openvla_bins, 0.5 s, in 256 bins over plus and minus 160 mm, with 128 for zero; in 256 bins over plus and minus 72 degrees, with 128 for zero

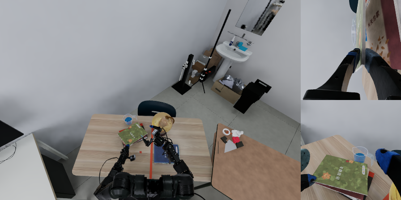R -29 234 984, -77 -48 42, 64 -61 48, 93. L -189 390 1123, 26 -62 74, -8 75 66, 4. Camera 1253, 3 -62 -79

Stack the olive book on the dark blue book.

128 128 128 128 128 128 255 163 150 112 128 140 143 0
